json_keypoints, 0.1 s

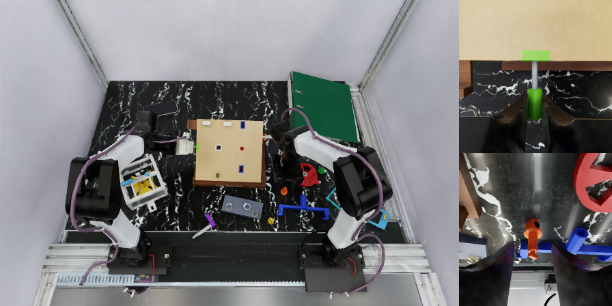R 232 -177 52, -1 0 -100, 2 -100 0, 44. L 368 180 97, 30 -72 -62, -89 3 -46, 15. Camera -178 10 968, 51 1 -86, 0 -100 -1
{"right": {"points": [233.2, -176.5, 171.7, 231.8, -144.8, 51.6, 233.1, -209.2, 51.9]}, "left": {"points": [331.8, 266.8, 172.2, 352.0, 180.6, 89.3, 383.1, 179.4, 105.5]}}

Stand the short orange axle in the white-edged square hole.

{"right": {"points": [230.3, -175.9, 164.1, 229.3, -143.9, 44.1, 230.7, -208.5, 44.2]}, "left": {"points": [332.2, 264.9, 173.3, 359.0, 178.5, 93.8, 376.7, 177.8, 103.1]}}
